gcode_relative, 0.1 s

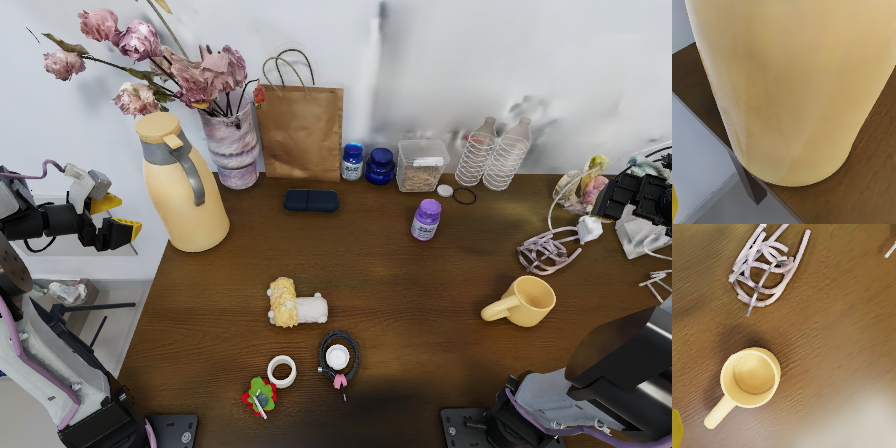R 213 -485 304, 40 -25 -88, -52 -86 1, 94. L 383 403 144, 58 -65 -49, -73 -68 4, 94. Camera -120 -1 698, 65 -4 -76, -3 -100 3

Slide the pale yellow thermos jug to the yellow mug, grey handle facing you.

T1 G91 G1 X0.3 Y0.6 Z0.0 A-0.3 B0.4 C0.6 S94.4
T2 G91 G1 X4.3 Y-0.5 Z-4.2 A-0.7 B-0.6 C-0.9 S94.4
